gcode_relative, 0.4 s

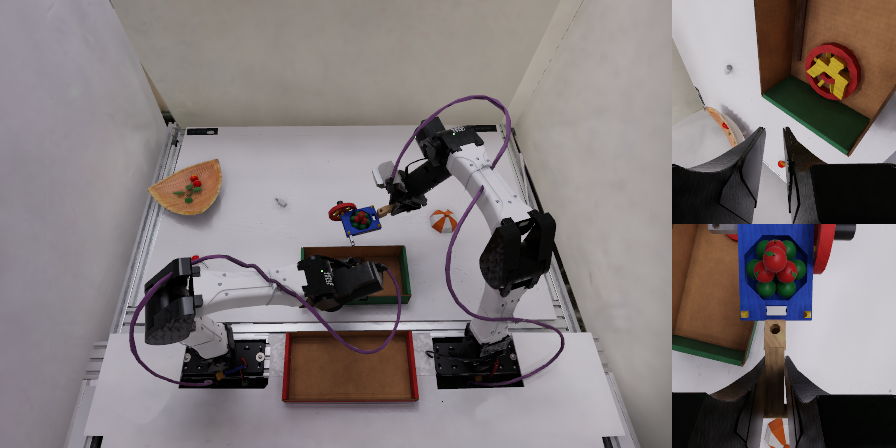R 312 -108 175, -15 69 -71, 96 27 7, 14. L 187 65 115, 67 -5 -74, -74 -6 -67, 19. Camera -181 18 937, 51 1 -86, 0 -100 -1

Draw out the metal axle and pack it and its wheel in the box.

T1 G91 G1 X-0.8 Y0.1 Z0.7 A-0.6 B0.1 C-0.1 S0.0
T2 G91 G1 X14.2 Y-1.2 Z16.7 A-22.1 B12.9 C13.2 S24.2
